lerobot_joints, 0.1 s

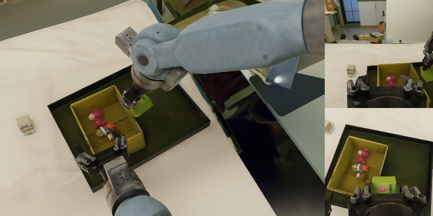R joints -126 -82 70 73 154 -34 25, 650 -34 186, 34 7 -94, 34 -94 5, 51. L joints 27 -60 28 -110 -64 19 -71, 591 98 195, 91 8 -42, 7 -100 -3, 74. Camera 186 104 892, 49 -22 -84, -41 -91 0
{"right_j1.pos": -125.5, "right_j2.pos": -82.0, "right_j3.pos": 70.1, "right_j4.pos": 72.9, "right_j5.pos": 154.3, "right_j6.pos": -33.6, "right_j7.pos": 24.9, "right_grip.pos": 50, "left_j1.pos": 26.9, "left_j2.pos": -60.0, "left_j3.pos": 27.9, "left_j4.pos": -109.6, "left_j5.pos": -63.7, "left_j6.pos": 19.3, "left_j7.pos": -71.2, "left_grip.pos": 72}

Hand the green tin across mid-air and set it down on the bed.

{"right_j1.pos": -127.6, "right_j2.pos": -82.2, "right_j3.pos": 74.5, "right_j4.pos": 72.1, "right_j5.pos": 160.3, "right_j6.pos": -31.4, "right_j7.pos": 33.0, "right_grip.pos": 10, "left_j1.pos": 27.1, "left_j2.pos": -65.3, "left_j3.pos": 30.7, "left_j4.pos": -107.7, "left_j5.pos": -60.4, "left_j6.pos": 18.6, "left_j7.pos": -74.3, "left_grip.pos": 72}
